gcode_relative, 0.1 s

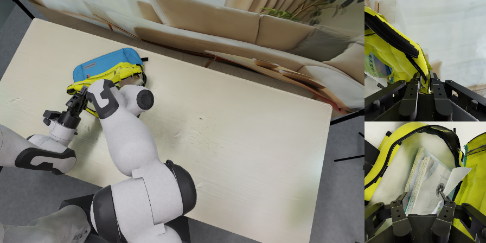R 592 212 59, 20 62 -76, 24 72 65, 58. L 527 289 184, 96 -20 19, -21 -7 98, 14. Camera 324 -178 1003, 23 7 -97, 28 -96 0

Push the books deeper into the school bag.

T1 G91 G1 X1.7 Y3.4 Z0.4 A0.0 B0.0 C0.0 S58.0
T2 G91 G1 X0.0 Y0.0 Z0.0 A0.0 B0.0 C0.0 S0.0
